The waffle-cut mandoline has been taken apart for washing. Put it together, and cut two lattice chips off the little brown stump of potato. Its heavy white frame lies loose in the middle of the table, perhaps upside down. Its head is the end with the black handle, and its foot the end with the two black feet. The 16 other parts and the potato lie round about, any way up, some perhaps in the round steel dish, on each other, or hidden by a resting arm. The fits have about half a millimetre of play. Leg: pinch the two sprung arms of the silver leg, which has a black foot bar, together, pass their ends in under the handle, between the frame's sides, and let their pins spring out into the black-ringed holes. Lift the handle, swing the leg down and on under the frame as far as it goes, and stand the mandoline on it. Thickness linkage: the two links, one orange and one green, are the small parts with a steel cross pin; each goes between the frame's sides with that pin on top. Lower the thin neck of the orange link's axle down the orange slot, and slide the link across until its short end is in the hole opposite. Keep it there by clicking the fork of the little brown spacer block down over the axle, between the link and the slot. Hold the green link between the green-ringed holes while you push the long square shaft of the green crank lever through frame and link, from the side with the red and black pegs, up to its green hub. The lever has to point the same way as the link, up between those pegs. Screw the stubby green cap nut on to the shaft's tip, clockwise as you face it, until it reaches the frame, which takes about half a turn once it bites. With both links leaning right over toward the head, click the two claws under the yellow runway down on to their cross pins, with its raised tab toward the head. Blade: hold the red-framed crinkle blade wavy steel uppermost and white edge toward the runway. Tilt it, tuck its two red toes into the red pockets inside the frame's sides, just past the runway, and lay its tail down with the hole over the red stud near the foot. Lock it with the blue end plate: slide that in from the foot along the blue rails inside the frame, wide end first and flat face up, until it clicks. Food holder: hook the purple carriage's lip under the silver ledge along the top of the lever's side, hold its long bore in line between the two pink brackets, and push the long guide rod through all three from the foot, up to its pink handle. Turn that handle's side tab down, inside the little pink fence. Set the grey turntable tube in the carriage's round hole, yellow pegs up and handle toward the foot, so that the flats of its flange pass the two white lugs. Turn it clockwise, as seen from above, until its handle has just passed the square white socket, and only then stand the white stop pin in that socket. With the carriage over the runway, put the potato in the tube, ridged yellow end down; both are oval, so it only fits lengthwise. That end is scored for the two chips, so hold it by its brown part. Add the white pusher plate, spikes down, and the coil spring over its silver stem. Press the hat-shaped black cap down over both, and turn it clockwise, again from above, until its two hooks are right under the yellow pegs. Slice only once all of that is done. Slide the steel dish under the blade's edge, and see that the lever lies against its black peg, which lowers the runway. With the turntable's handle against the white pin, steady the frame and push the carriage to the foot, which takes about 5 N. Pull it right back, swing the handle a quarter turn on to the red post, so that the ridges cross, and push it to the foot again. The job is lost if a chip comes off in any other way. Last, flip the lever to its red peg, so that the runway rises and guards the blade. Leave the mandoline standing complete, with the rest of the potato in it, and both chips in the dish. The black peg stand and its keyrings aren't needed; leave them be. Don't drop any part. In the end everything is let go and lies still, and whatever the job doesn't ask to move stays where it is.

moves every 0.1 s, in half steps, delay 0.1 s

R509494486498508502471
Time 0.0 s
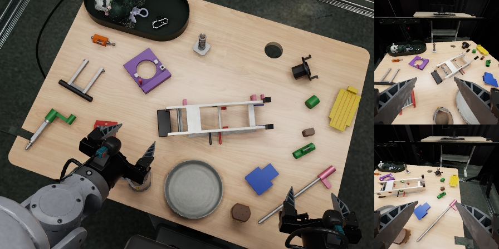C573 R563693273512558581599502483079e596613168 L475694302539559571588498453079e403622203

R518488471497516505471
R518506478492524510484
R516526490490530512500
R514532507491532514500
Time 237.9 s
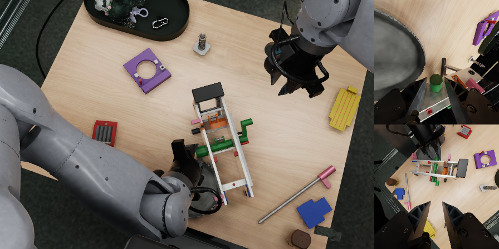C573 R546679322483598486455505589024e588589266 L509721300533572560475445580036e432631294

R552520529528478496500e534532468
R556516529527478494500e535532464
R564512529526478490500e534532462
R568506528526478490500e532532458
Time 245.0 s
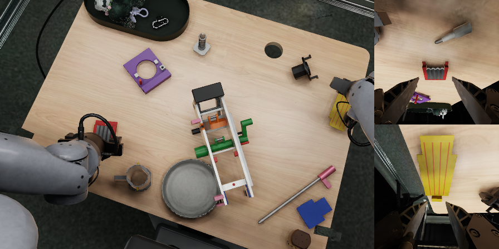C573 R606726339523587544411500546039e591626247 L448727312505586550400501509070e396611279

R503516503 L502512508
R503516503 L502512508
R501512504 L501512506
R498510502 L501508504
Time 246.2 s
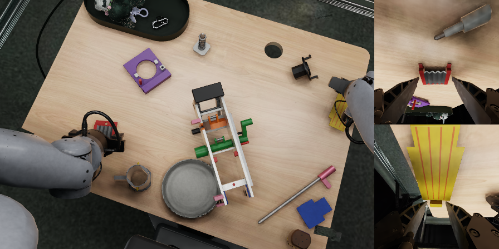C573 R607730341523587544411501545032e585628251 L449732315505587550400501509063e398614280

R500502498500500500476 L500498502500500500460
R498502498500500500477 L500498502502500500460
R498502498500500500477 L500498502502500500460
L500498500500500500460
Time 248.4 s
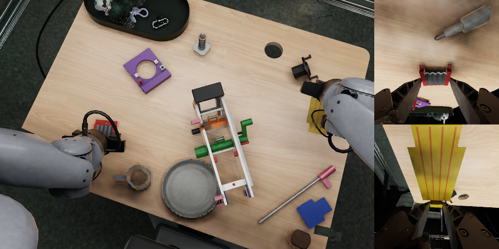C573 R579709334512584552403499524024e601620238 L449732315505587550400501509055e398614280

R438476487504484501490
R438476487504484499490
R436476488506484499490
R434478488506484499490
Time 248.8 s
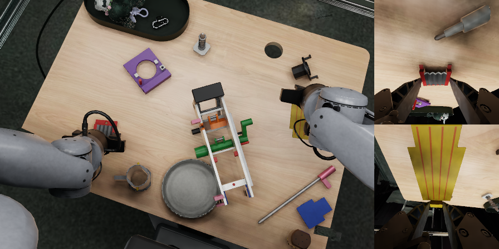C573 R567705332507583555401499514024e601620237 L449732315505587550400501509055e398614280

R433480486504484499490
R431480487504484501490
R430480489504484501490
R430480489504484501490
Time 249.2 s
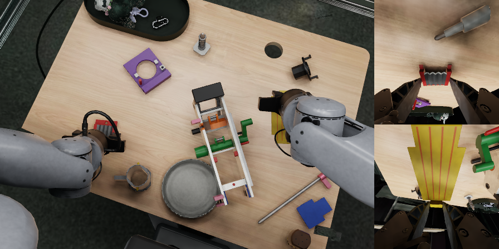C573 R553701328501581558400499503024e601620238 L449732315505587550400501509055e398614280

R430480489506484501490
R429482487506484499490
R427486486504482499490
R426486488504482501490
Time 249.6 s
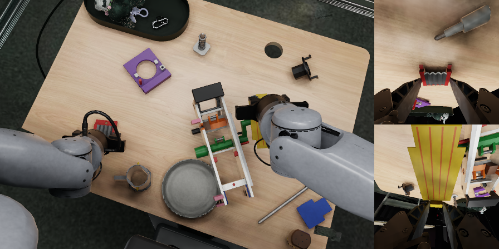C573 R539698325494580560400499491024e599622240 L449732315505587550400501509055e398614280

R428488489504484501490
R430492491504484501490
R439494491504484499490
R456496494504488499490
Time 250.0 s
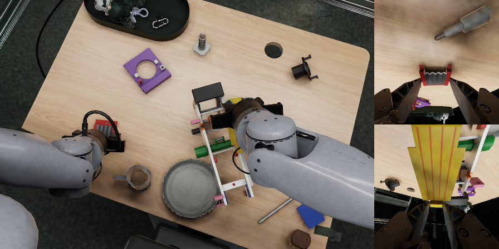C573 R525697322487578561402500479024e596624243 L449732315505587550400501509055e398614280

R467506499502494500490
R474514502502496500490
R479514505
R484512503502496502490
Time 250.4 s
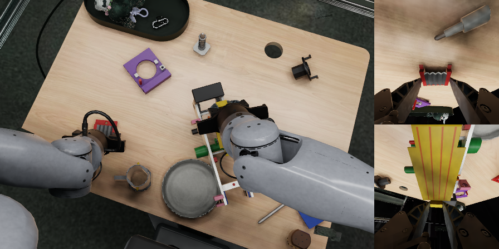C573 R518699321484577561403500475024e593626245 L449732315505587550400501509055e398614280

R487510505
R493510504
R491506504
R493504504500498500490
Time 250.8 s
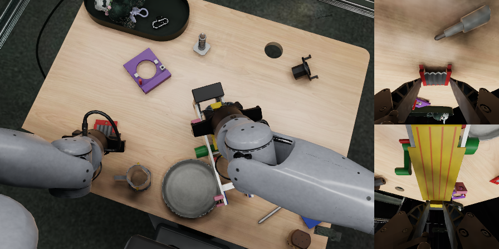C573 R516701321483577562404500473024e591627246 L449732315505587550400501509055e398614280

R493504504
R495504505
R495504505502498500490
R499500504
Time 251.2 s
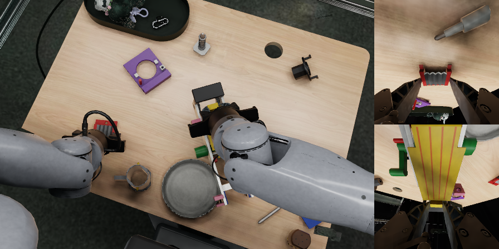C573 R514702321482577561404500472024e590628246 L449732315505587550400501509055e398614280

R501498504
R501498506
R501498506
R501498504
R501496504
R501496504
R501496506
R501498506
R501498506
R501498506
R501496504
R501496504
R502506508
R500514510
R501510506
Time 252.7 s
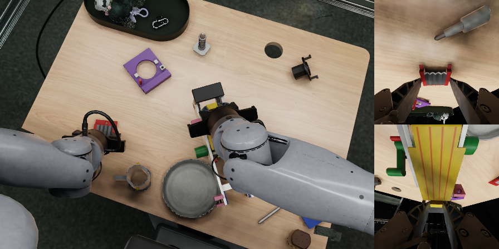C573 R514703322482577562404500472024e590628247 L449732315505587550400501509055e398614280

R499508504
R499510506
R499512506
R499506506
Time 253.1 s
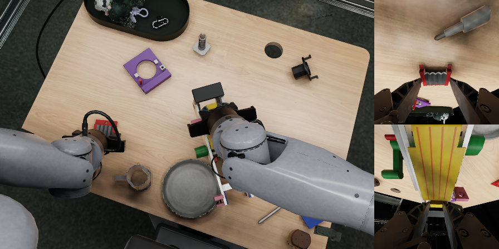C573 R514706323482577561404500472024e589629247 L449732315505587550400501509055e398614280

R499504504
R501504504
R500504502
R501502504
